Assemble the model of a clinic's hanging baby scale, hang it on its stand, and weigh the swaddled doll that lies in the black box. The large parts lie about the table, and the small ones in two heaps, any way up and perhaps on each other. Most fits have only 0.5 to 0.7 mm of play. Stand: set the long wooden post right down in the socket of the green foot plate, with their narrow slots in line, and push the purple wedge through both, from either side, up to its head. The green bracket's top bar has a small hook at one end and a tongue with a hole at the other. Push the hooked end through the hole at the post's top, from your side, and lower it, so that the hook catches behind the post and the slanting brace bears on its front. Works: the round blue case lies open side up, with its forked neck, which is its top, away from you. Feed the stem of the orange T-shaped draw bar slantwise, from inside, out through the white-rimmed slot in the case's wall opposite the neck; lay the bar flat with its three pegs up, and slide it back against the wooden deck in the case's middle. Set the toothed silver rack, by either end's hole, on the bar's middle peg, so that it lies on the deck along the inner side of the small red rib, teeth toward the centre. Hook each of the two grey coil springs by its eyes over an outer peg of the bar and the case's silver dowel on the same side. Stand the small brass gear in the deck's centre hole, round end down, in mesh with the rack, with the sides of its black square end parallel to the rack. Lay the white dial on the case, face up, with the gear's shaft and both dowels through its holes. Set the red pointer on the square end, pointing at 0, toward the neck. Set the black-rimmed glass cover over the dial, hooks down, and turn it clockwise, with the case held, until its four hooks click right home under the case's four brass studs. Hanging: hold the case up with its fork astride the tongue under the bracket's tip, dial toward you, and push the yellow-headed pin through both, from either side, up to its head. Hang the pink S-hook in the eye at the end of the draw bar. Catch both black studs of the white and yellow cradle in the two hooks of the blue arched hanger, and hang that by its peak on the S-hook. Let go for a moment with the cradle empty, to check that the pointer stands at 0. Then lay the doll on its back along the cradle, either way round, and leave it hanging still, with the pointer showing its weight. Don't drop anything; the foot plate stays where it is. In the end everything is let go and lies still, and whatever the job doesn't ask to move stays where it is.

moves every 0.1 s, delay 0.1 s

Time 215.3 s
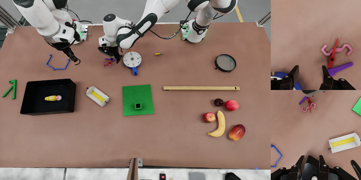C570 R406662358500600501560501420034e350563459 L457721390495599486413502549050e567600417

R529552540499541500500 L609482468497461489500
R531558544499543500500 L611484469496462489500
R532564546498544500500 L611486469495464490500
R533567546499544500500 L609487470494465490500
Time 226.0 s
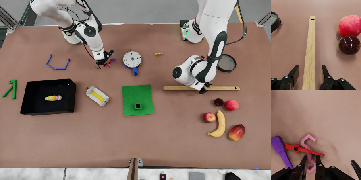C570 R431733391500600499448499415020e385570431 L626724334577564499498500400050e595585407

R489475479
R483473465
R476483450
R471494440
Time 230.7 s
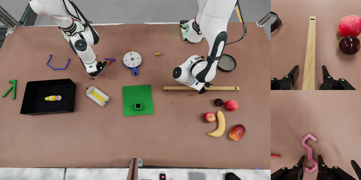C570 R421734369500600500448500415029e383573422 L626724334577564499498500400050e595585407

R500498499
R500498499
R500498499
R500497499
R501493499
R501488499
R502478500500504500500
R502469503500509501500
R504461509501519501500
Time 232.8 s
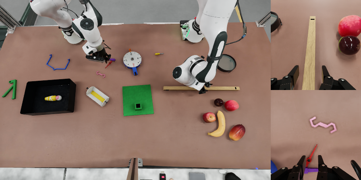C570 R436714386500600500403500523029e375565442 L626724334577564499498500400050e595585407

R513516525500546500500
R510520520500539500500
R508523516501533501500
R505523511501522501500
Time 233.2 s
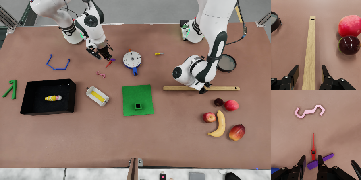C570 R440716392500600500421500562029e377565442 L626724334577564499498500400050e595585407

R504521507500514501500
R503516504500508501500
R502511503499504501500
R502507502
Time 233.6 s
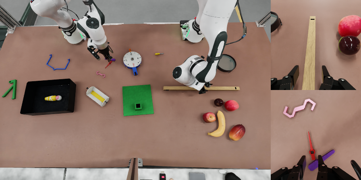C570 R440721394501600501431500573029e379566439 L626724334577564499498500400050e595585407

R502505502
R502505502
R502505502
R501505502
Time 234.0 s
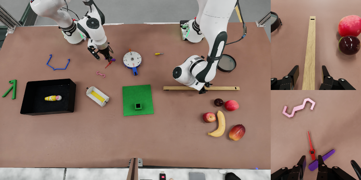C570 R440721394501600501432500573029e380566439 L626724334577564499498500400050e595585407

R500504500
R499503499
R499501497
R499500498
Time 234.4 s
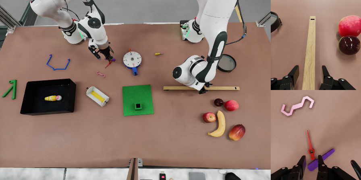C570 R441722395500600500432500573029e381567438 L626724334577564499498500400050e595585407

R500499498
hold
hold
hold
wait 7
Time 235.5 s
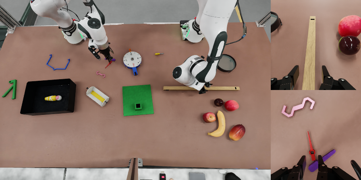C570 R441722394500600500432500574029e381567438 L626724334577564499498500400050e595585407

R500504500501496500500
R500508500501492500500
R500517499501487500500
R500526498501483500500
R501530497500486500500
R500531496501491500500
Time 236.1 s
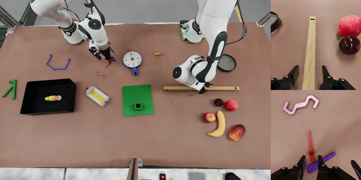C570 R441725395500600500425500566029e383568436 L626724334577564499498500400050e595585407

R500525496501495500500
R501518496501496500500
R501511496500496500500
R501506496500497499500
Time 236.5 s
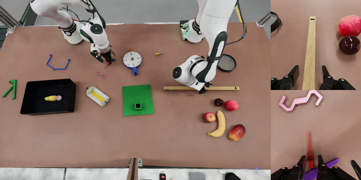C570 R440732395499600501423499563029e387571431 L626724334577564499498500400050e595585407

R501503497
R500502498
R500502498
R499502498
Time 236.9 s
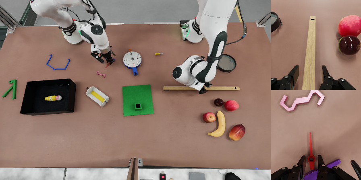C570 R441733394499600500422499563029e388572430 L626724334577564499498500400050e595585407

R499502498
R499502499
R499502499
hold
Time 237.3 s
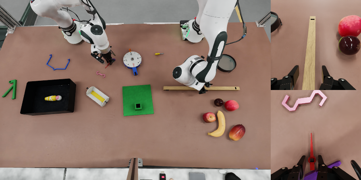C570 R441733394500600500421500561029e388572430 L626724334577564499498500400050e595585407

hold
hold
hold
hold
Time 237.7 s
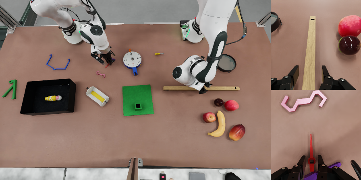C570 R440733393500600500421499561029e389572429 L626724334577564499498500400050e595585407

hold
R501499502
R501499502
R501499502
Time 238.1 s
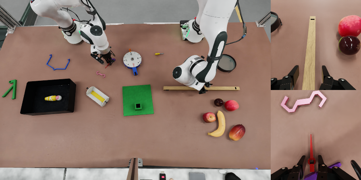C570 R440733393500600501421499562029e389572429 L626724334577564499498500400050e595585407

R501499502
hold
hold
hold
R500500500500500500471
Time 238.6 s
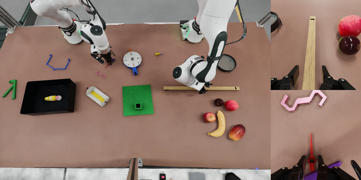C570 R441733394500600501421499561029e389572429 L626724334577564499498500400050e595585407

R500500500500500500471
R500500500500500500472
R500500500500500500483
R500500500500500500483
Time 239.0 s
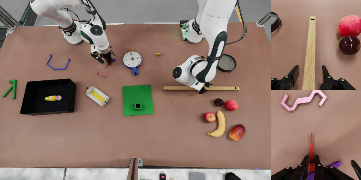C570 R441733394500600501421500561016e388572429 L626724334577564499498500400050e595585407

R499500500500500500483
R499500500
R499500500
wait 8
R500496500
R500493500
R502483500500499500490
R503472500500497501490
R513456501499491501490
R523443502499486501490
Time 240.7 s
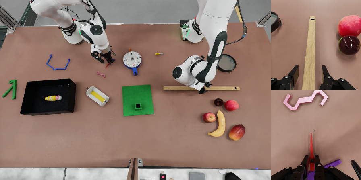C570 R442731394500600501420499560016e387571431 L626724334577564499498500400050e595585407

R542440504499478500490
R557441506499472500490
R573459508500466500490
R585476510500462501490
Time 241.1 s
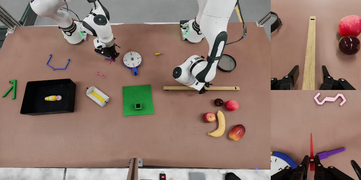C570 R454715395501600500408501540016e382567439 L626724334577564499498500400050e595585407

R586500509501462501490
R583519506501463502490
R566532500500469503490
R552538495499474503490
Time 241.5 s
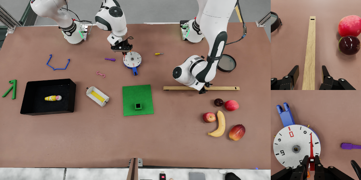C570 R477710400503600501400503503016e389570436 L626724334577564499498500400050e595585407

R533532492499483503490
R520524491498489503490
R511513491497494503490
R506505492496497502490
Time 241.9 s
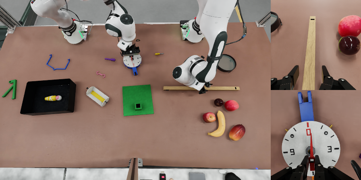C570 R487719400502600503401502486016e399577428 L626724334577564499498500400050e595585407

R503501493496498502490
R502500494496498502490
R501501493496498502490
R501501493496498502490
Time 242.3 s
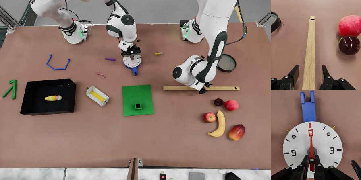C570 R488719400502600503401502485016e400578428 L626724334577564499498500400050e595585407

R500501494497499502490
R500502495
R500502497
R500502498
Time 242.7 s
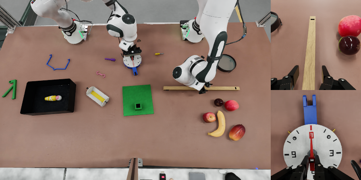C570 R488719399501600500402501482016e400578428 L626724334577564499498500400050e595585407

R500502500
hold
hold
hold
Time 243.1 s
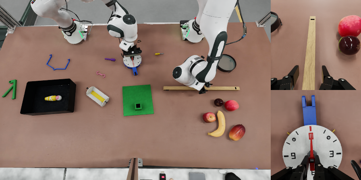C570 R488720398500600500401500483016e401579428 L626724334577564499498500400050e595585407

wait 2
R500499499
R501500498
R501500497
R501500497
R500501497
R500501498
R500503499
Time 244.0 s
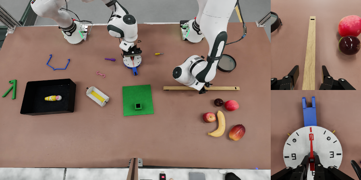C570 R489720398500600500401500484016e401579428 L626724334577564499498500400050e595585407

R500504499
R500505499
R501506499
R501507499
R501507499
R502507499
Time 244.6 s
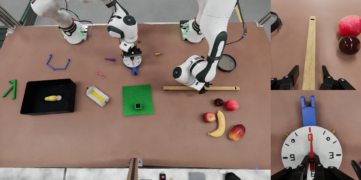C570 R488721398499600500401499483016e401579427 L626724334577564499498500400050e595585407

R502506499
R503506499
R502507499
R502507499
R502507499
R502507499
R502507499
R502507499
R502507499
R502507499
R502507499
R502506499
R502505500
R501503500
R501502500
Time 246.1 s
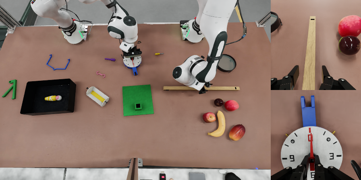C570 R488722398499600500401499483016e402580427 L626724335577564499498500400050e595585407

R500499500500500500490
R499496500
R500492499
R499490500
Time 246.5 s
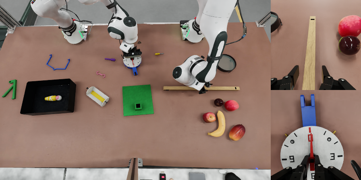C570 R488722398500600500401500483016e402580426 L626724335577564499498500400050e595585407

R499489500
R499488500
R499488500
R498488500
R498488501
R498488501
R498488501
R498488501
R497489501
R497492502
R497496503
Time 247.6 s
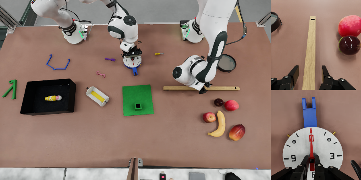C570 R489720397500600499401500483016e402579427 L626724335577564499498500400050e595585407

R497500504
R497503504
R497503504
R498503503
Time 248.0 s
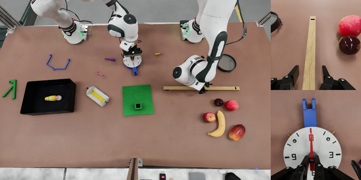C570 R488719397499600499401499483016e401579428 L626724335577564499498500400050e595585407

R499502502
hold
hold
hold
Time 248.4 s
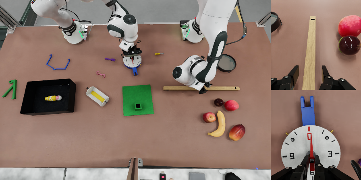C570 R488719398499600499401499483016e401579428 L626724335577564499498500400050e595585407

hold
hold
hold
hold
hold
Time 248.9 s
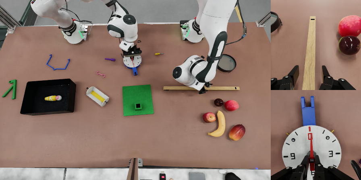C570 R488719398499600500401499484016e401579428 L626724335577564499498500400050e595585407

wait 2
R501500499
hold
R502500499
R502500498501499500490
R502500498
R502501498
R502502498
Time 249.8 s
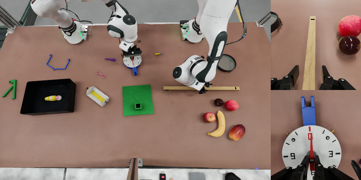C570 R488719398500600500401500483016e401579427 L626724335577564499498500400050e595585407

R503504499
R503505500
R503507500
R503508500
R503509500
R503510499
R503511499
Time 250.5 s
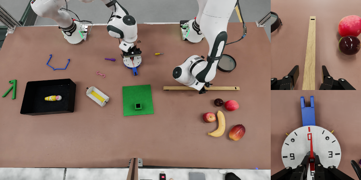C570 R488720398500600501401500483016e401579427 L626724335577564499498500400050e595585407

R503510499
R503510499
R503508498
R503507498
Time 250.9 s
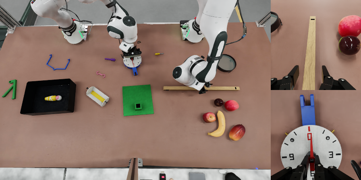C570 R488721398500600501401500483016e401579427 L626724335577564499498500400050e595585407

R503506498
R503506497
R503506497
R503505497
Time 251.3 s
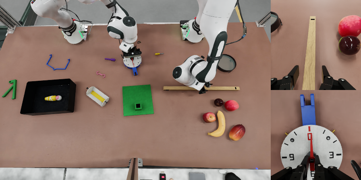C570 R488721398500600501401500483016e402580427 L626724335577564499498500400050e595585407

R503505497
R502505498
R501505498
R501502498
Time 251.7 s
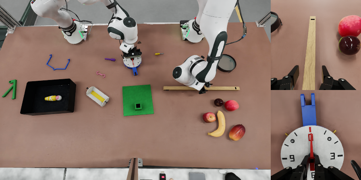C570 R489723398500600502401500483016e402580426 L626724335577564499498500400050e595585407

R500500500500500500490
hold
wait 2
R500500500500500500516 L504503500
R500500500500500500516 L509507501501499500500
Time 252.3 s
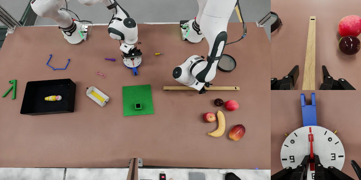C570 R489723398500600502401500484016e403581426 L626724335577564499498500400050e595585407

R500500500500500500516 L517513501
R500499500500500500509 L524520501
R501493499 L525522499
R500488498 L524524496
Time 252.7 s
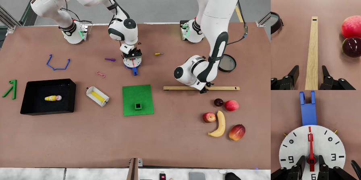C570 R489724398500600502401500484032e403581425 L629725336576564501500501400050e595585406

R499481499499501500500 L519520493
R497475500500502501500 L513516491e491514490
R493468501500507503500 L509512490500503498500e489512493
R489463502500512506500 L506509491500503498500
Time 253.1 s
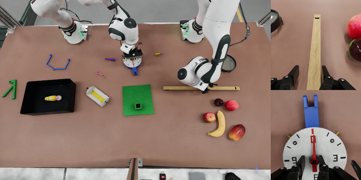C570 R490722397500600502401501484032e403581425 L634729337576565502502502400050e596587405

R485462505500521509500 L504508492500503498500
R482463507500527511500 L502508492499502498500
R479468509499534513500 L502508493
R477473509498537514500 L503507493
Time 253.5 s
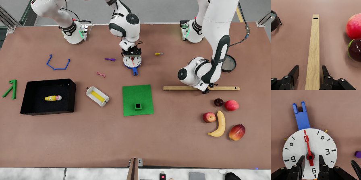C570 R487715396492600501400492501032e401578428 L634729337576565502500502400050e595587404

R474478509497540515500 L502505493
R472481509496541516500 L501503493
R470484509494542517500 L500500494
R470485509492542517500 L500499496e493502502
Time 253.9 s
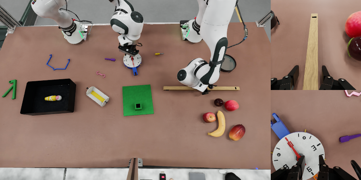C570 R480710396478597503410478538032e401578430 L635731336577564501499502400050e593589403

R470488509490541517500 L501498499e494500504
R471491509489541518500 L500498501
R471496508487540518500 L499500504
R472500507485539519500 L499501505
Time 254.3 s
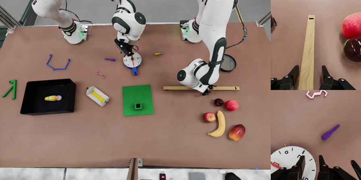C570 R471708398463593506437471572032e402578432 L635730334577563499498501400050e591590404

R473506505483538519500 L500502505
R474510504482537520500 L501502505
R477514503481534519500 L500501505
R478517501481531519500 L500501503
